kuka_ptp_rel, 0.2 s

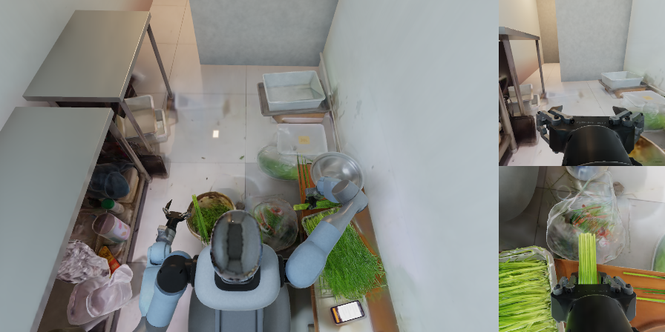R joints 34 49 -129 65 43 14 -32, 458 -405 340, -2 15 -99, 99 13 0, 39. L joints 104 -70 -52 -127 -26 9 13, 390 312 584, 95 -15 -27, -16 -99 -1, 104. Camera -124 -21 1841, 50 -2 -86, 0 -100 2

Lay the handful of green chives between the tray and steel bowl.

R: PTP_REL {A1 -1.80, A2 -0.65, A3 0.05, A4 -4.84, A5 0.09, A6 3.81, A7 -1.48}
R: GRIP(26.3)
